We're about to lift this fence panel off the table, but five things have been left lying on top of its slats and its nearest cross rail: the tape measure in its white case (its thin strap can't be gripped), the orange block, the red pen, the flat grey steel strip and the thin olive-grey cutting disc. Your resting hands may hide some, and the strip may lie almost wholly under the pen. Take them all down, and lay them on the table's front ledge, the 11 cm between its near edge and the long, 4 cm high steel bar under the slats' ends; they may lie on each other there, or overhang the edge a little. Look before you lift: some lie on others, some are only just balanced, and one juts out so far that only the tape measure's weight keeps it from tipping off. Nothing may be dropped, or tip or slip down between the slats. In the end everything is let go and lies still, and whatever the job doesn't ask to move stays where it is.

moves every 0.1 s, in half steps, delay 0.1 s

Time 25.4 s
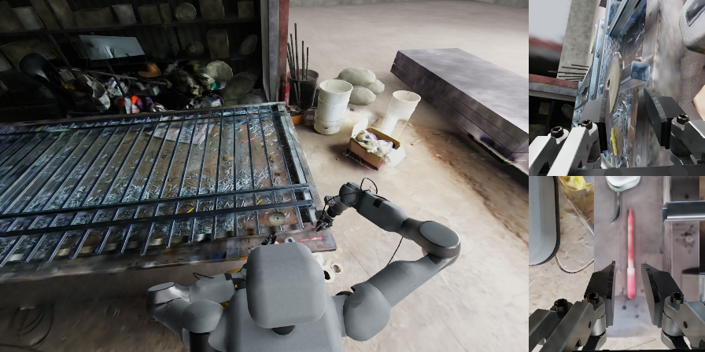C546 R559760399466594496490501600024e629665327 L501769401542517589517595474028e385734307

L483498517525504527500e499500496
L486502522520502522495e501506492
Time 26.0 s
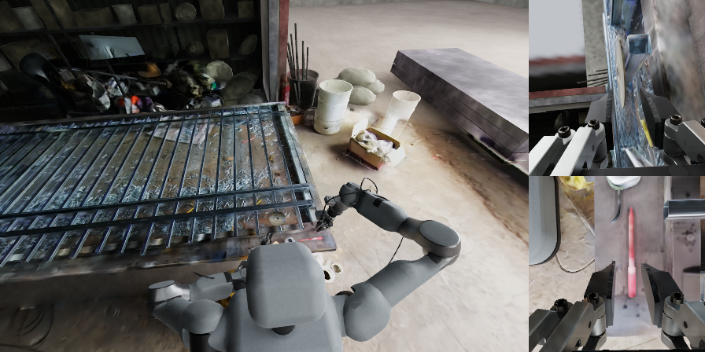C546 R559760399466594496491501600024e628664327 L498770405542509590496600492022e385734307

L501502518
L501500516
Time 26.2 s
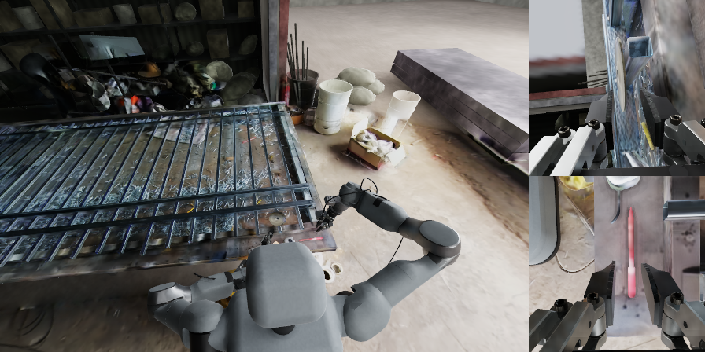C546 R559760399466594496491501600024e628663327 L499770407542509590496600492022e386736306

L502500513
L504498513e511522484
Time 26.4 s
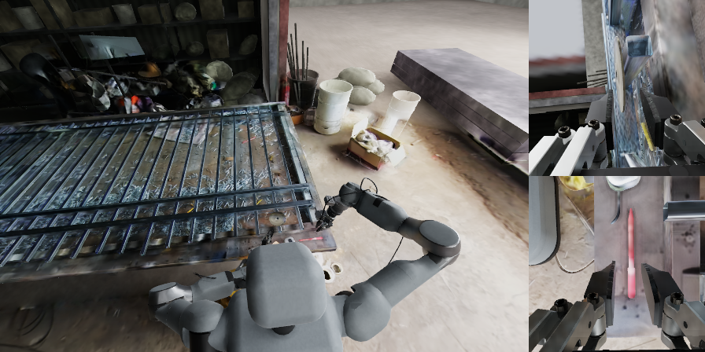C546 R559760399466594496491501600024e628663328 L499770408542509590496600492022e386737306

L503498517e512526478
L497502514
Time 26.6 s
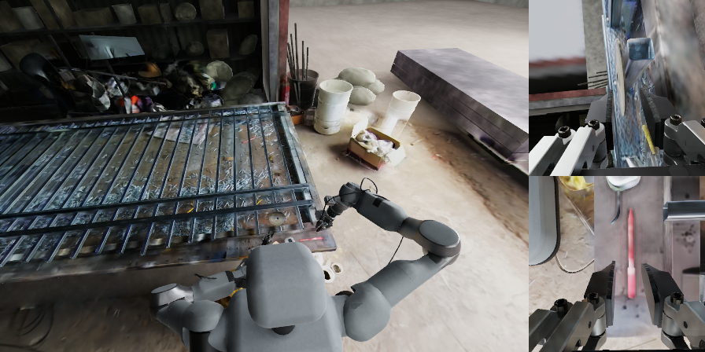C546 R559760399466594496491501600024e628663328 L500770409542509590495600492022e387739305

L499500508
L499498504
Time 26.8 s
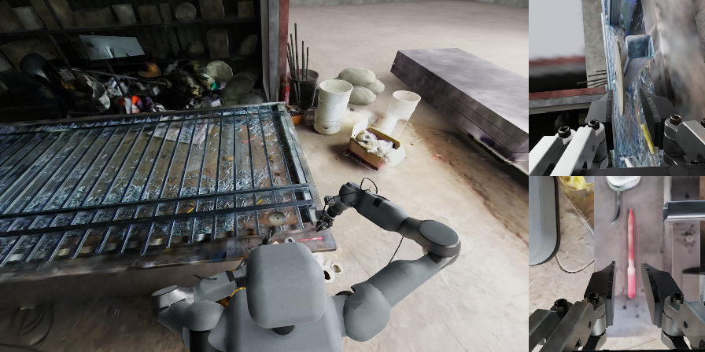C546 R559760399466594496491501600024e628663328 L500771410542509590496600492022e388740304

hold
L498496502
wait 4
L504498511
L507500518
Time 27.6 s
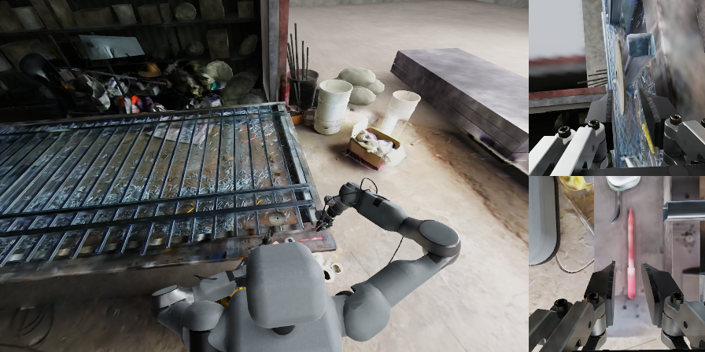C546 R559760399466594496491501600024e628663328 L500771410542509590496600492022e388740304

L505500519
L503500519502500502495e512520488
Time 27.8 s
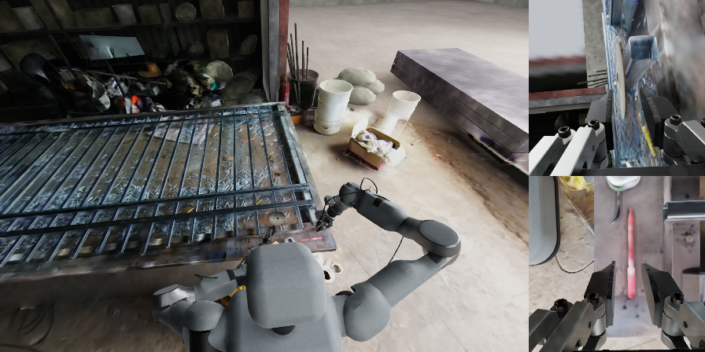C546 R559760399466594496491501600024e628663328 L501771412542509590496600492022e389741305

L503500517500500502495e515524483
L499504516
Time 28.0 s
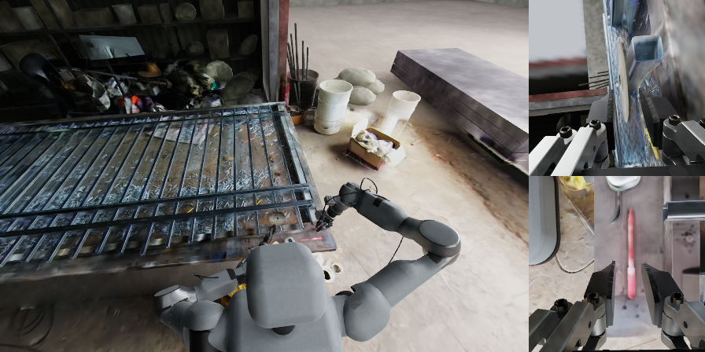C546 R559760399466594496491501600024e628663328 L502770414542509590495600493020e390743304

L500502510
L502504511
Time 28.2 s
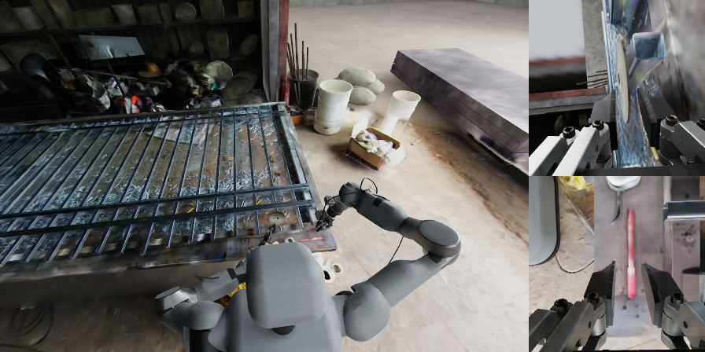C546 R559760399466594496491501600024e628663328 L502770415542509590495600492018e391744304

L504502513e516520489
L502500511502500500482e515518486
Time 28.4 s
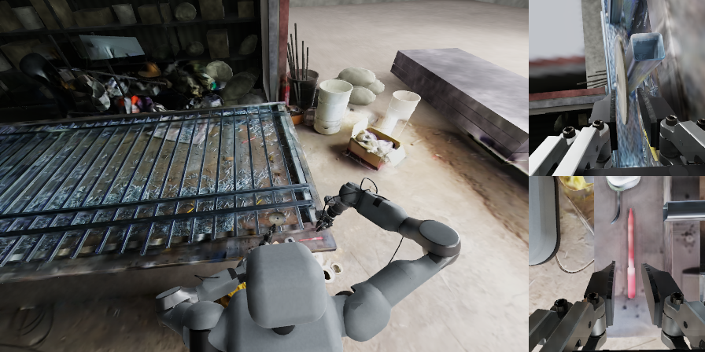C546 R559760399466594496491501600024e628663328 L502771416542509590495600492018e392745303

L497502506500498498482
L498506502500498500490
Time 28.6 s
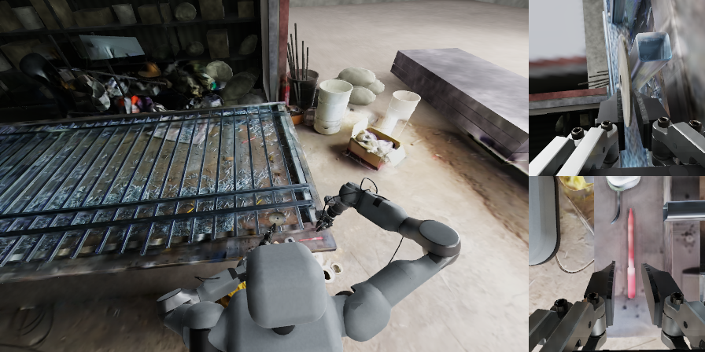C546 R559760399466594496491501600024e628663328 L502770416542509590495600493006e393746302

L500504500
L500504500
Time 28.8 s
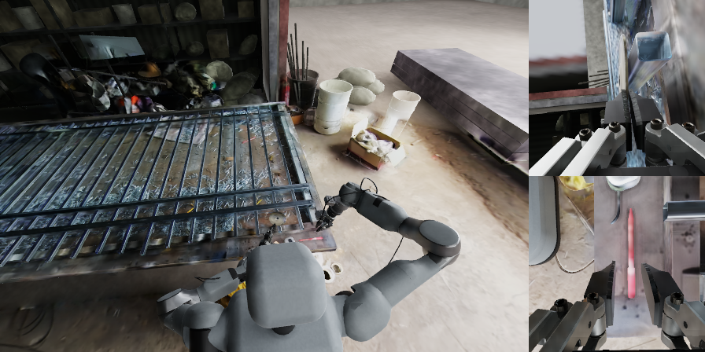C546 R559760399466594496491501600024e628663328 L502770417542508590496600493003e394747302

L500504500
L500504500
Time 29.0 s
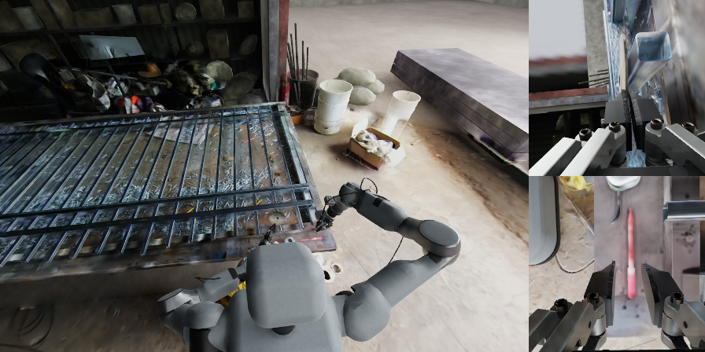C546 R559760399466594496491501600024e628663328 L502770417542508591496600493003e394747302

L498504500
L498504500
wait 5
L498490498
L499476496
L494464491
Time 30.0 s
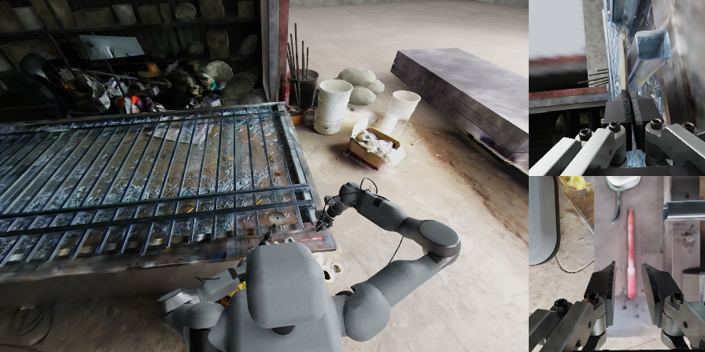C546 R559760399466594496491501600024e628663328 L502770416541509591495600492003e393746302

L490456488e491502474
L472462474502496498498e489506451
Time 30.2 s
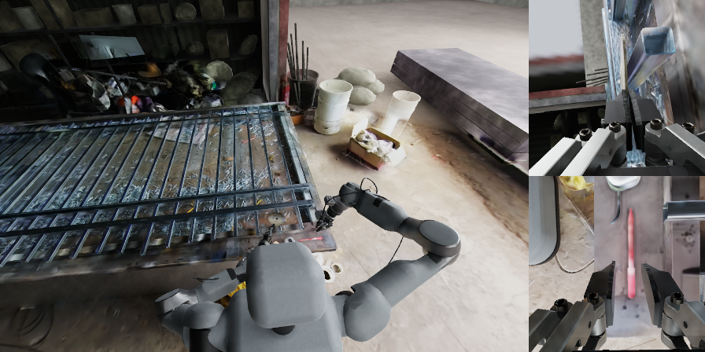C546 R559760399466594496491501600024e628663328 L501768415541510591494599491002e392746300

L454472461503490496498
L471484470503494496498
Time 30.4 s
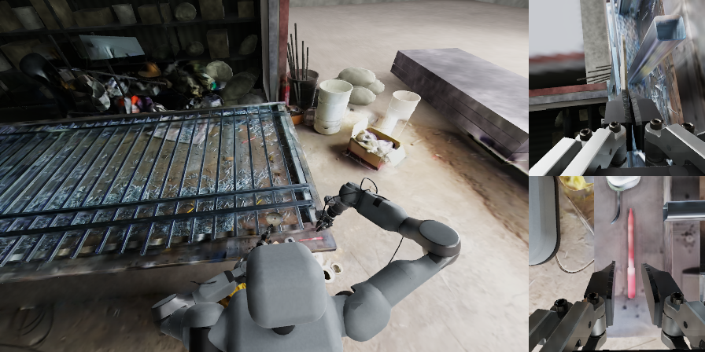C546 R559760399466594496491501600024e628663328 L497766412538510592495599491002e390746296

L473482472503494496498
L456482465504490499498e490502435
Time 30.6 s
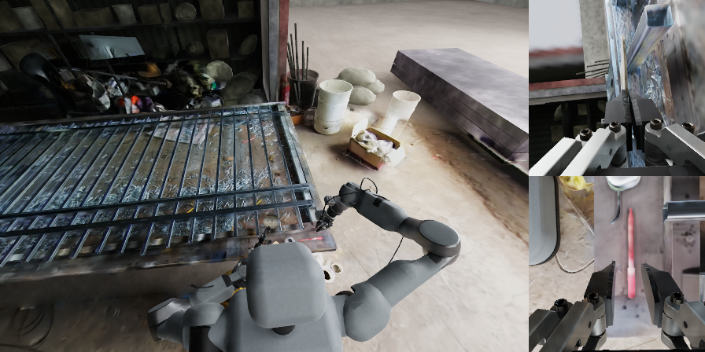C546 R559760399466594496491501600024e628663328 L493766409536510593495600491002e389745291

L448486454502490498498e489500419
L471490470501494496498
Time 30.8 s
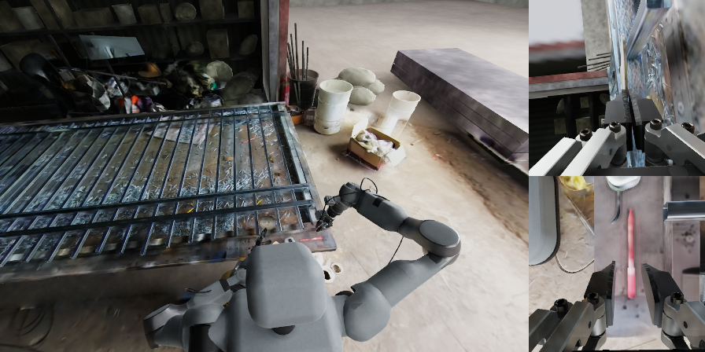C546 R559760399466594496491501600024e628663328 L488766405532509594495600492002e387745285

L468484474503494496498
L456480465504492499498
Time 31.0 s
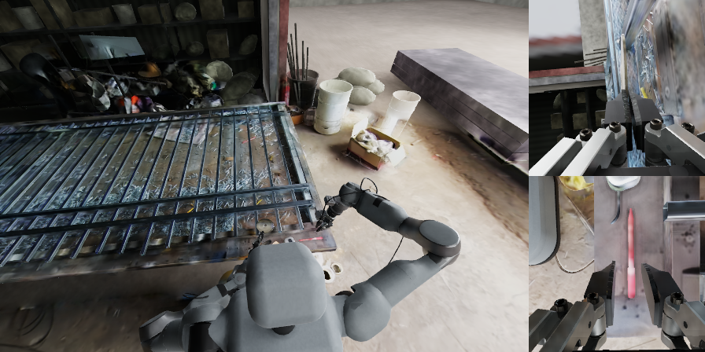C546 R559760399466594496491501600024e628663328 L484766402530510595496600491002e386744280

L445486455504490499498e490486423
L472486474502494498498e509506432
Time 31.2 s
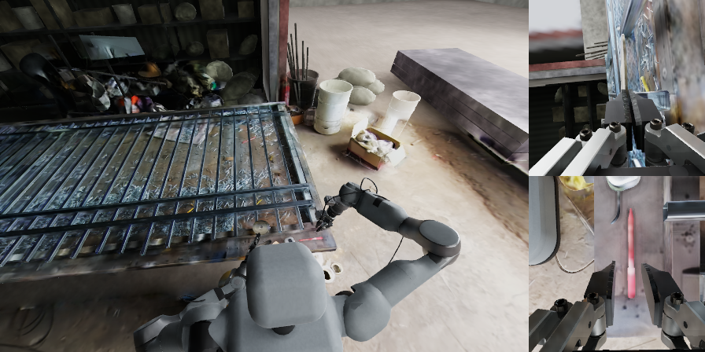C546 R559760399466594496491501600024e628663328 L479765398527509596496600492002e384742275

L466490473500492498498
L454480465505490497498
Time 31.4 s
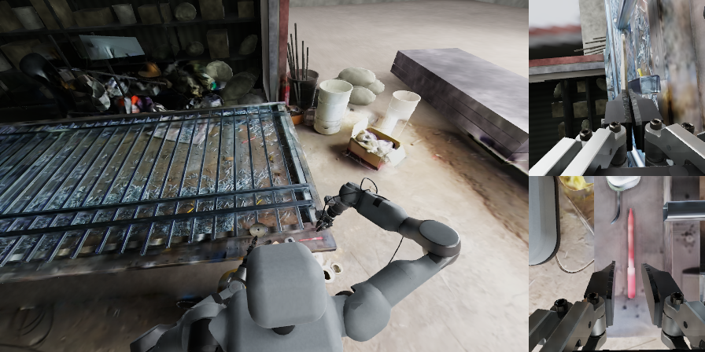C546 R559760399466594496491501600024e628663328 L475766395524509597496600491002e384742268

L445488455504490499498e492474431
L470490474e509494441
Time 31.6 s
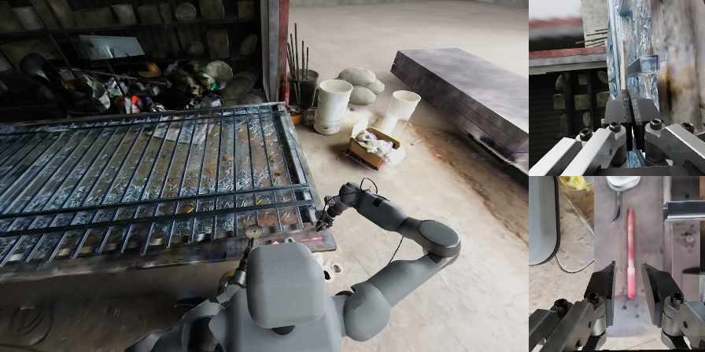C546 R559760399466594496491501600024e628663328 L470765391521508597497600492002e383740263

L466488475502494498498
L453482467503490496498
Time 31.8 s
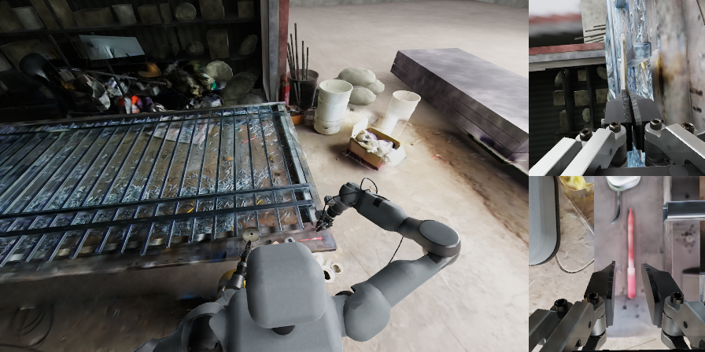C546 R559760399466594496491501600024e628663328 L466766388519508598497600492002e384738257

L445488457502488498498e498466435
L470488474502494498498e515488442
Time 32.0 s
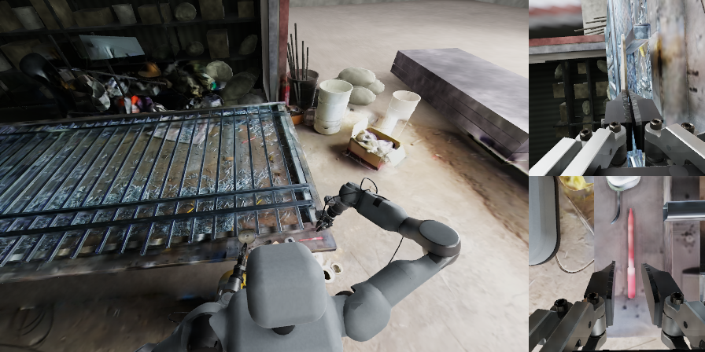C546 R559760399466594496491501600024e628663328 L461766384515508599498600492002e383735253

L466490473502494498498
L451486466504490499498
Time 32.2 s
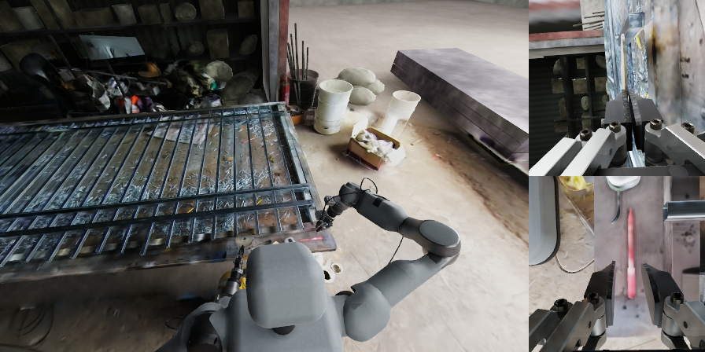C546 R559760399466594496491501600024e628663328 L457766381512508599498600492002e384733247

L447492459502488500498e509466439
L459516468502492500498e530490436
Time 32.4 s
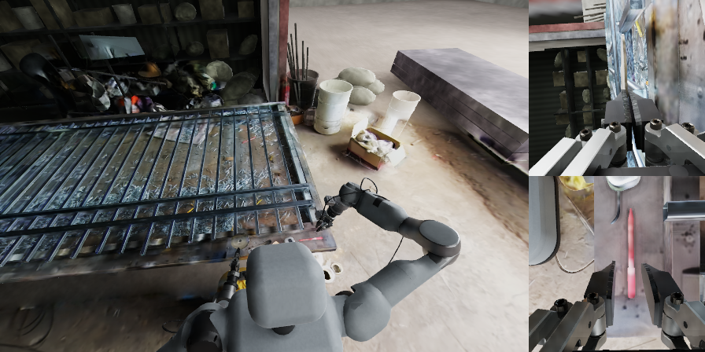C546 R559760399466594496491501600024e628663328 L452766377509508599498600493002e384730243

L464538477504494499498
L474536489
